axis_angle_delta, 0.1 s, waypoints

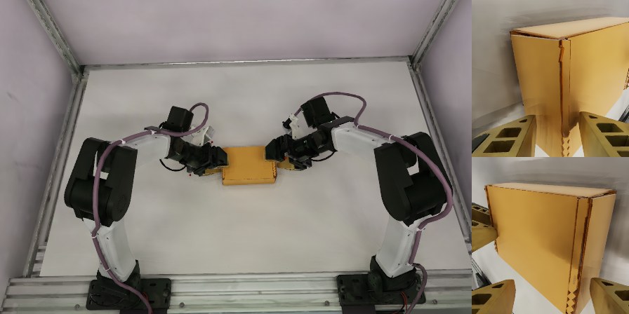R 330 -66 61, 2 71 -70, 4 -70 -71, 53. L 329 78 39, 2 -72 -70, 0 -70 72, 29. Camera -141 21 943, 49 2 -87, -1 -100 -3

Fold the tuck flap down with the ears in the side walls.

right position: -1.0 0.5 -0.5; rotation: -0.29 0.95 -0.10 3.4; gripper: 5.4
left position: 0.0 0.0 0.0; rotation: 0.99 0.16 -0.03 0.7; gripper: 3.0
